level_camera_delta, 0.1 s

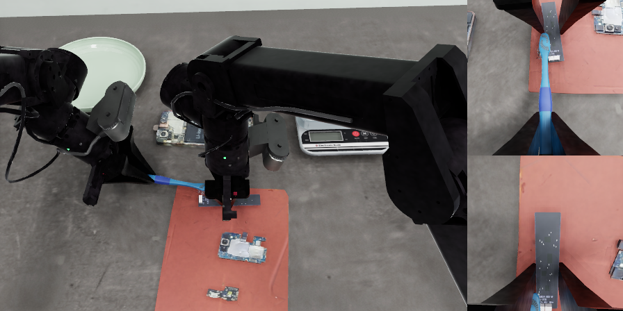R -11 597 406, 1 100 -2, 2 -2 -100, 19. L -129 566 421, 66 75 -2, -6 3 -100, 10. Camera 612, 0 78 63, 100 0 0

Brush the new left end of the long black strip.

R500500500500500500496 L499502494500500501490
